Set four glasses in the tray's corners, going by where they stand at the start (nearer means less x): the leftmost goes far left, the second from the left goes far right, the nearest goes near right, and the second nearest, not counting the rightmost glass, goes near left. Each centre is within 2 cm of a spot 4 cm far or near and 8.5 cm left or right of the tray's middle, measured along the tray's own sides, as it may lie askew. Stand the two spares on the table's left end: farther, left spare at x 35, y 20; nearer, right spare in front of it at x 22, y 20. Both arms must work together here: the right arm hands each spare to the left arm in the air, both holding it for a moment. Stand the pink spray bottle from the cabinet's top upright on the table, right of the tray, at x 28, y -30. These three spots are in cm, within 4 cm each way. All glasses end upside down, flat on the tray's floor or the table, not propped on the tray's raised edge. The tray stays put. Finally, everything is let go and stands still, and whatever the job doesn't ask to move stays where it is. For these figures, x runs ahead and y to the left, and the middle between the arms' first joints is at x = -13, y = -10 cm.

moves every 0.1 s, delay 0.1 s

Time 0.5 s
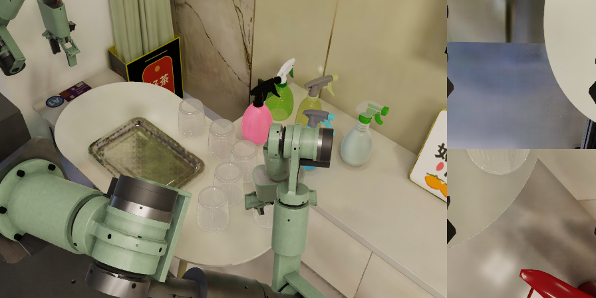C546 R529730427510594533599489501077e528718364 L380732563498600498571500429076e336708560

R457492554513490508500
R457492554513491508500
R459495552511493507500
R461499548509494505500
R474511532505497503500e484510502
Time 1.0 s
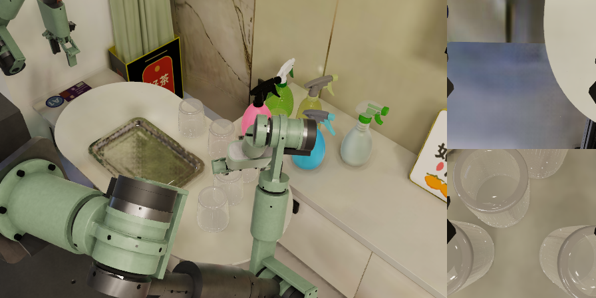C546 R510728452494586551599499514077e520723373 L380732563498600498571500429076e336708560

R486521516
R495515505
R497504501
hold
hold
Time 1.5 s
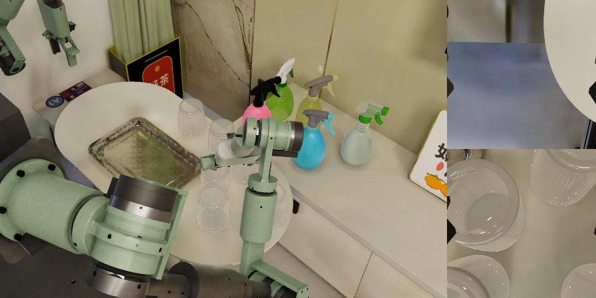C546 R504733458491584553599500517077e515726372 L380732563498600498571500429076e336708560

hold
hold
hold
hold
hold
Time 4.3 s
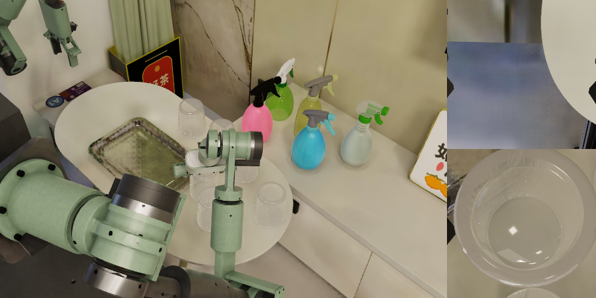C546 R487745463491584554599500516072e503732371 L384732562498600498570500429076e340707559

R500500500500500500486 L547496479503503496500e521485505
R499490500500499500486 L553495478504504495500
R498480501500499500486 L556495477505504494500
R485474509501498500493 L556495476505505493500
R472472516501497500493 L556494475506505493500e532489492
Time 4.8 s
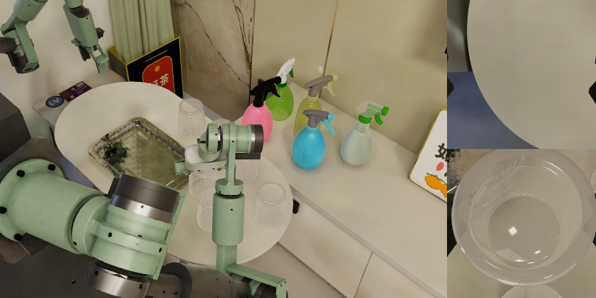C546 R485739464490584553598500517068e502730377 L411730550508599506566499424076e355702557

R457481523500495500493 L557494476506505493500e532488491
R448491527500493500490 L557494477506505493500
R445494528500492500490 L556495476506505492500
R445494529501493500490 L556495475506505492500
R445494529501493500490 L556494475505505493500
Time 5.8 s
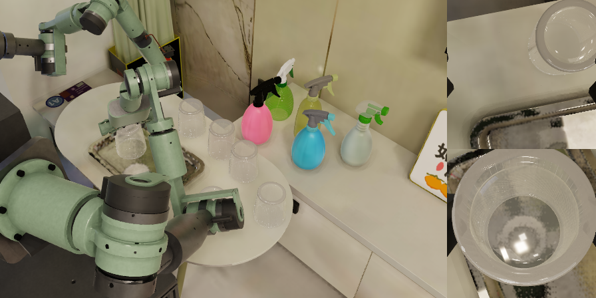C546 R432732492479584550592500540068e482719408 L470726525533592521553500415076e385692540

R472515514e496496506 L530512486501502498500
R487521506e508502497 L514519494
R498514502 L505513498
R499504500 L501504499
hold
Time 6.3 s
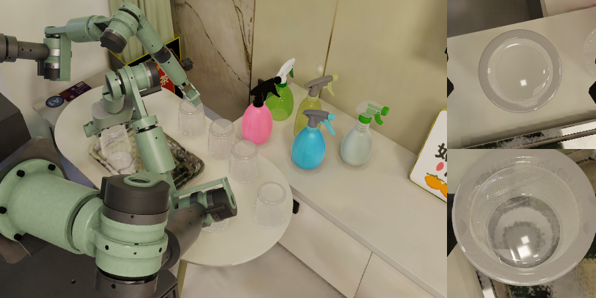C546 R424738496478584549591500542068e479718409 L478731521535591521552500415076e389692535

hold
R500505499 L501511501
R500510497 L501522502
R500511497 L500527502
R500510499e511500498 L499528501
R500507500e513497501 L499522500
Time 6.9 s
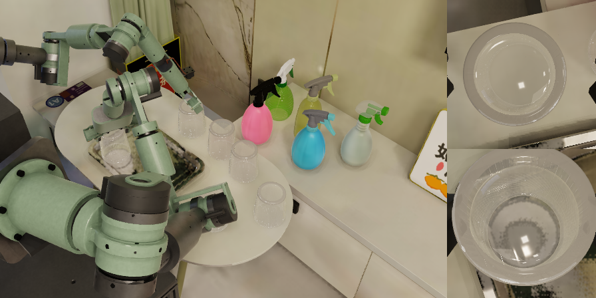C546 R424742495478584549591500541068e480720408 L479740521536591521551500414076e387695535

R501504501 L499515500
R500502500500500500514 L500507500e498498505
R499500500500500500508 L500502500e499495506
R499500500500500500507e506497502
Re506497502
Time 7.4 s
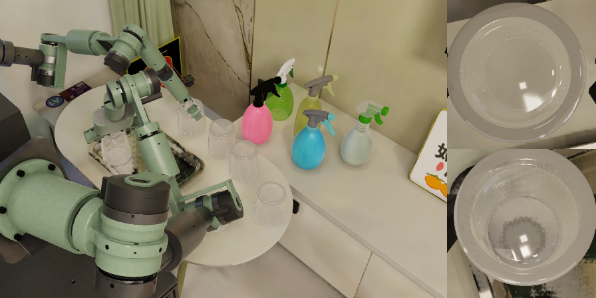C546 R424743495478584549591500541072e483719408 L479745522535591521551500414076e385697535

hold
hold
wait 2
R501487499 L500500501500500500493
R502475499 L499500502500499500493
R514469490 L499500501500500500486
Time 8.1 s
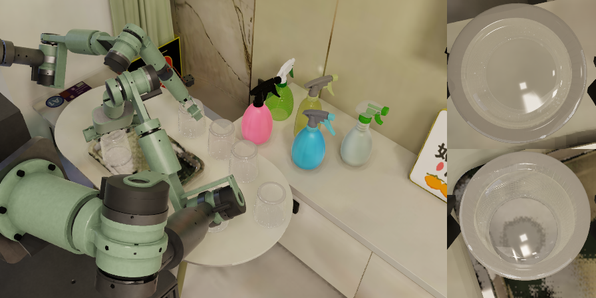C546 R425740495478584549591500542073e485717409 L479745522535591521552500414072e385697535

R524469480499499500500 L500500500500500500486
R539481470498498499500 L498489499500500500486
R547492463498498499500 L496478498501500500493
R552498459497498498500 L477473494501500499493
R551498459497497498500 L458472490500500499493e489501513
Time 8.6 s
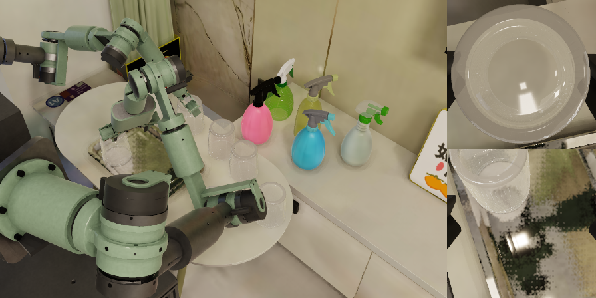C546 R441729480477586546590500544073e496715407 L476739521536591522551500414067e385696536

R551499460497497499500 L445482488e483509512
R551499459497498499500e530505472 L440490487
R551498459497498498500e529503471 L441500487
R550498459497497498500 L445505487
R551498459497497498500 L464514491
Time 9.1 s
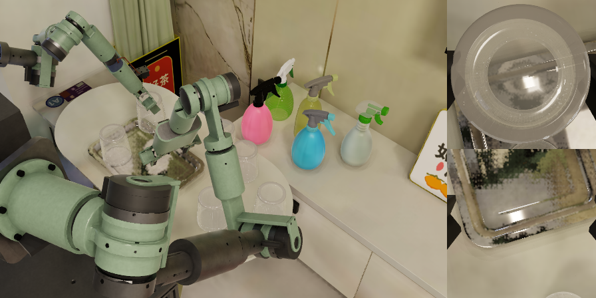C546 R468728459477589540587500549073e513717393 L448732514536591521552500414067e377702540

R551498459497498499500 L482522496
R548502461 L493515499e489514494
R545506463498499499500 L498504500e497509493
R530515476
R515521488
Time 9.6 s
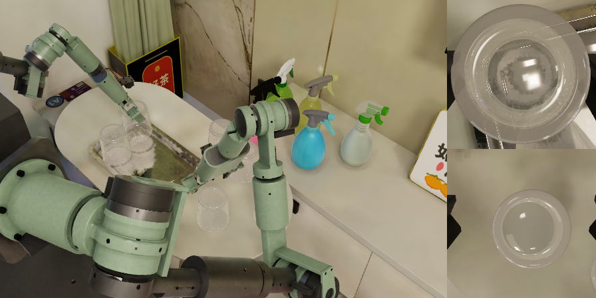C546 R492729439478591536585500553073e528716373 L440738512536591522552500414067e370709538

R505514495
R501504498
hold
hold
R497509505 L499505498
R494517510 L499511495
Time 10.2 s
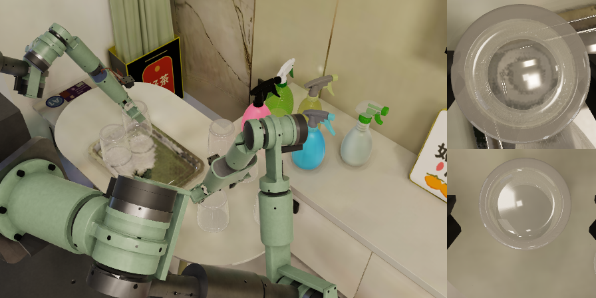C546 R494735438478591536585500553073e528719364 L440738513536591522552500415067e370710538

R496522506 L499511496
R499523501 L499509498
R500519499 L500507500
R500514500 L500505500
R500507500 L500502500500500500514e498506493
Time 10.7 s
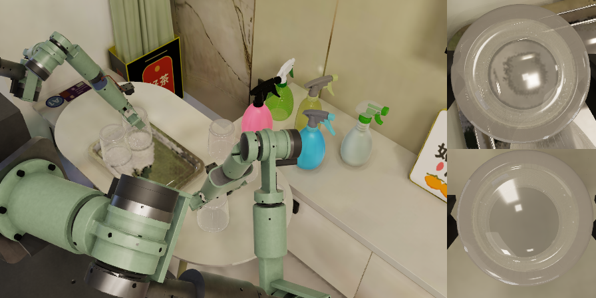C546 R493745440478591536585500553073e525723359 L440743511536591522551500414067e368712537

L500500500500500500510e499506492
L500500499500500500508
hold
hold
hold
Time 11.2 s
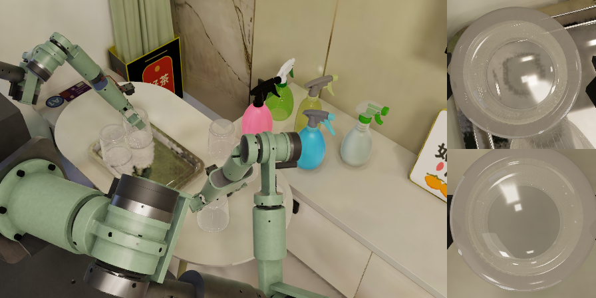C546 R493745439477591536585501553073e525723358 L440743511536591522551500414074e368713536

R500500500500500500493 L501490501
R499499500500500500493 L501479501
R499499500500500500493 L509468504500508494500
R500500500500500500486 L516463506500516489500
R499491501500500500493 L518468510500520485500
R497481502500500500493 L518475510500523482500e451507529
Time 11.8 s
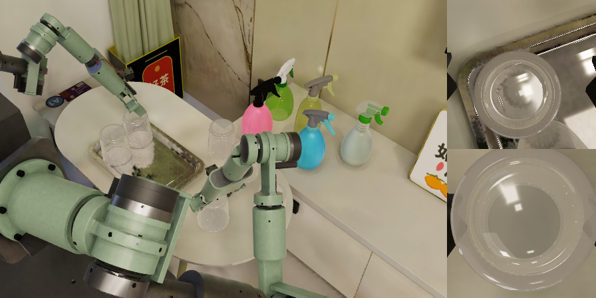C546 R492745439478591535585501553067e524723360 L445730512548586515536496407074e366709542

R483475512500500500493 L517481511500523482500e439512525
R469473521 L517484510500523482500
R457479529 L517485511500524482500
R452487533 L518486511499523482500
R449492534 L519485512499523483500
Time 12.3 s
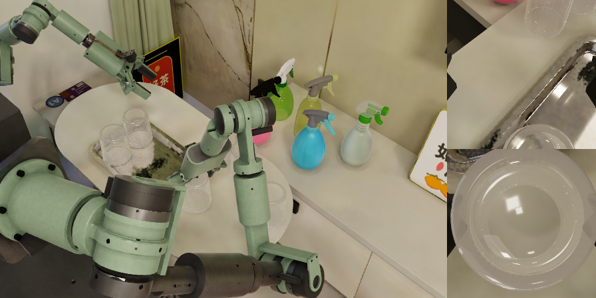C546 R479734448478591535585501552067e520720380 L456719516575564485487493401074e338711556

R449493533 L520484513499523483500
R453499530 L521483514499519485500e490489511
R457505529 L521484512499515488500e506492507
R472514518 L512489505498508494500
R486519508 L503495502
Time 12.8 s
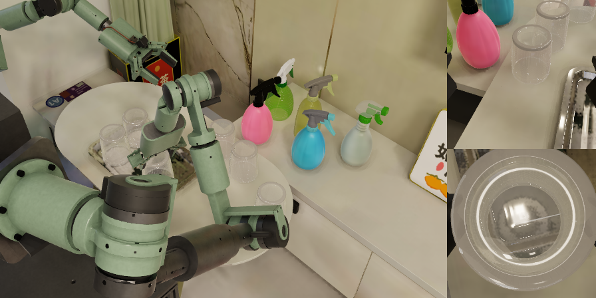C546 R456735464478591535585500553067e505718399 L465712521579544457452501412074e327706562

R496513502
R499503501
hold
Re496502499
R502505501
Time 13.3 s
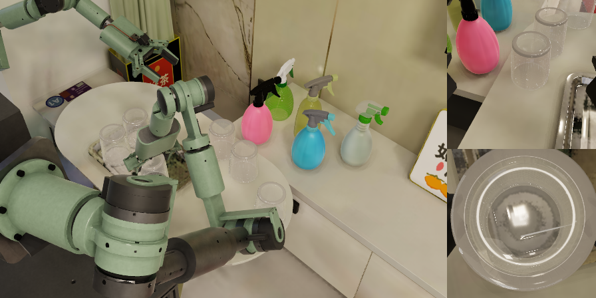C546 R454739466478591535585501552067e503721397 L466710521579543456451500413074e327706562

R503510501
R503510500
R502508500
R500506500
R500505500
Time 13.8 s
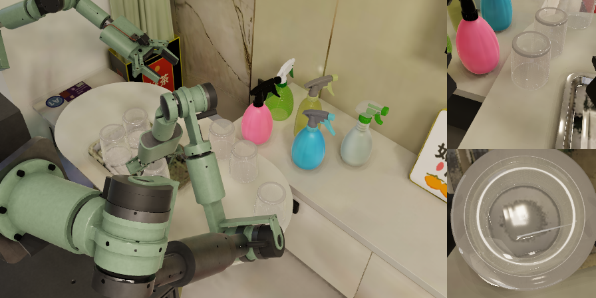C546 R454744466478591535585501552067e503722394 L466710521579543456451500413074e327706562

R500502500501500500514
R500500501501500500508
R500500500500500500507
hold
hold
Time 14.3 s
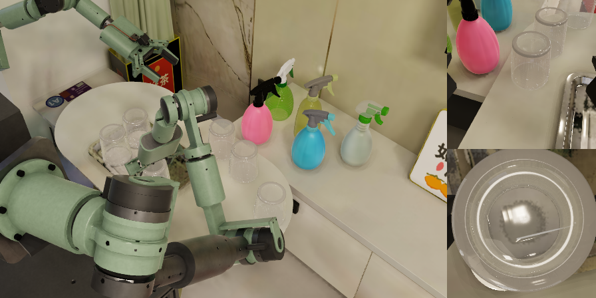C546 R454744466478591536585501552073e503722394 L466710521579543456451500413074e327706562

hold
R500487500
R500476500
R507468507
R515466512
R530477522
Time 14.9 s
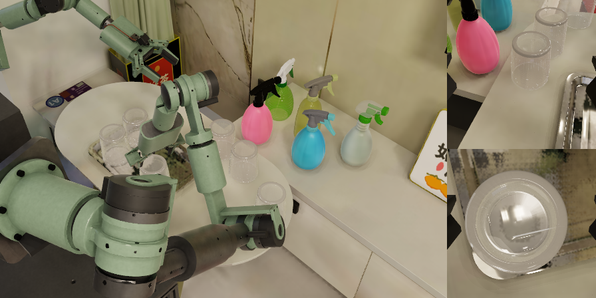C546 R456734467478591536585500553073e504718400 L466710521579543456451500413074e327706562

R542489531
R550495536
R551495537e516484507
R551495537e512483509
R550496537
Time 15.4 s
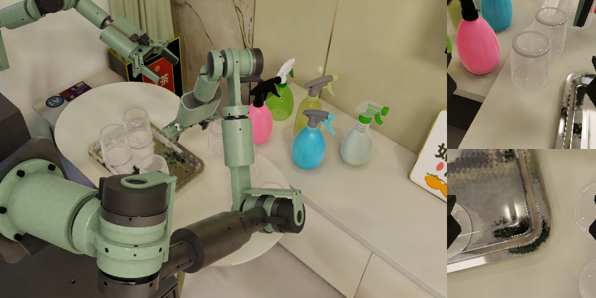C546 R482729486477591535585501553073e515707405 L466710521579543456451500413074e327706562

R546499534
R541502530
R525512518
R511521508e492509498
R503515502e490510499
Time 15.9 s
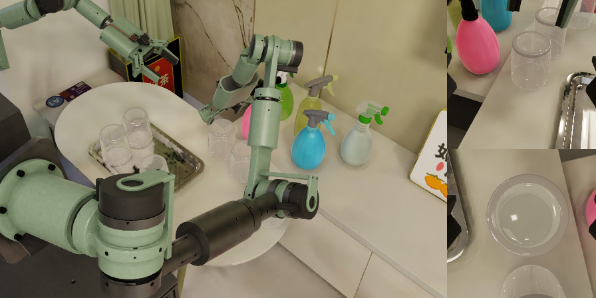C546 R499733499478591536585500552073e519701407 L466710521579543456451500413074e327706562

R499504500
hold
hold
hold
R499509503
R498518505
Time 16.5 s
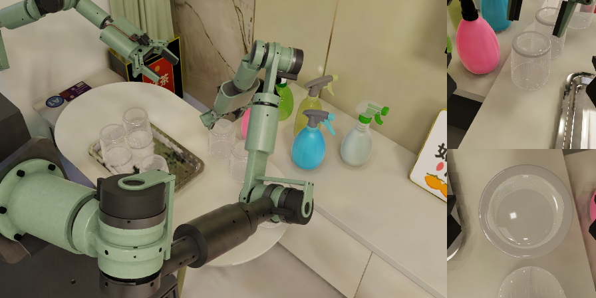C546 R499734499478591536585500552073e517703407 L466710521579543456451500413074e327706562

R498521503
R499521501
R500516499
R500511499e491508498
R500506500e492505501
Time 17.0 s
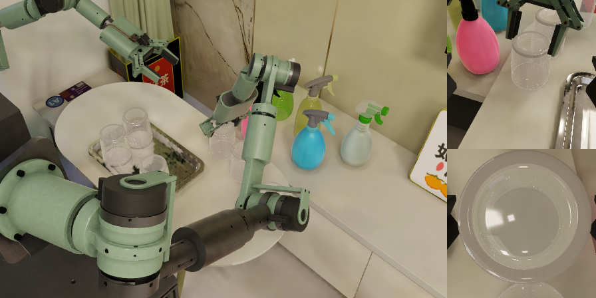C546 R499744500478591536585500552073e515707405 L466710521579543456451500413074e327706562

R499502500
hold
hold
R500500500500500500493
R499500500500500500493
R499500500500500500493
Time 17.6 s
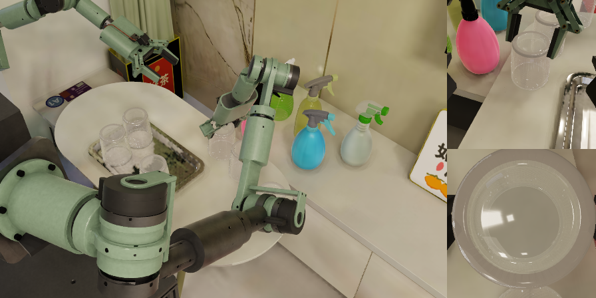C546 R498744500478591536585500552068e513708405 L466710521579543456451500413074e327706562

R500500499500500500486
R499489499500502500493
R497480498500505500493
R487476493500516500493e482506505
R478477487500527500490e470514505
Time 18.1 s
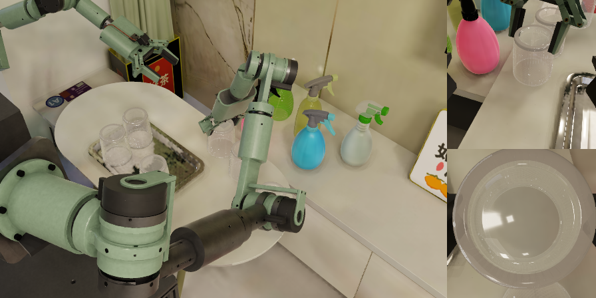C546 R497738498482591538591500541067e510709406 L466710521579543456451500413074e327706562

R474484485501530500490
R475490485501531499490
R479494487500525499490
R483496490500519500490
R483497489500522500490
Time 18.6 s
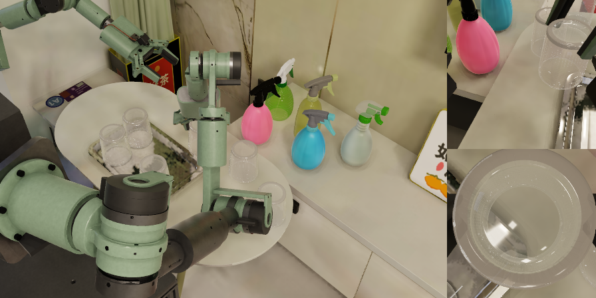C546 R485733491504591542600500491067e494714409 L466710521579543456451500413074e327706562

R478497487500524500490
R471501482500524499490
R466505479500524499490
R475513485500513500490e484508496
R486519493e503510489
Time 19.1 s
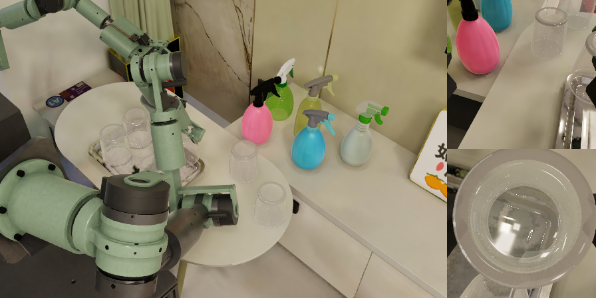C546 R471735483520591537588500453067e480717410 L466710521579543456451500413074e327706562

R497513497
R498504499
hold
hold
R499504498
R499510497
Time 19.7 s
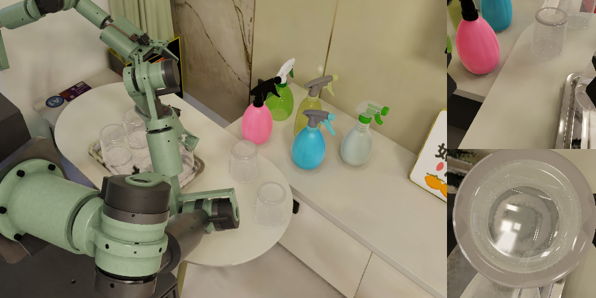C546 R471739482520591537588500453067e481719408 L466710521579543456451500413074e327706562

R499511497
R499509499e512501496
R499506500e515499499
R501504500
R501502500500499500514
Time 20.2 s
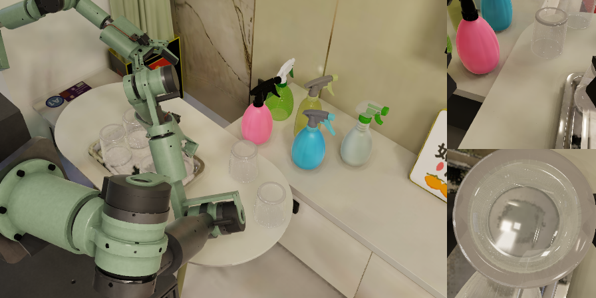C546 R470743481520591537588500453067e483720406 L466710521579543456451500413074e327706562

R500501500500500500509
R500500500500500500508
R500500500500500500505e507498501
Re506498501
hold
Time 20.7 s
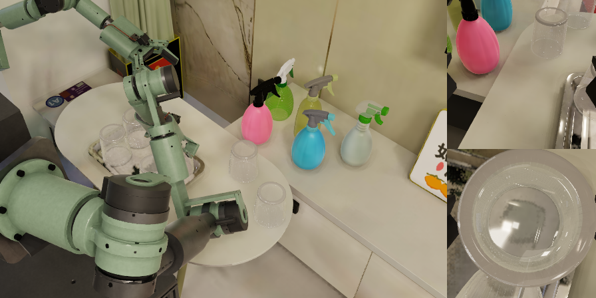C546 R470743482520591537588500452073e485720406 L466710521579543456451500413074e327706562

hold
hold
hold
hold
hold
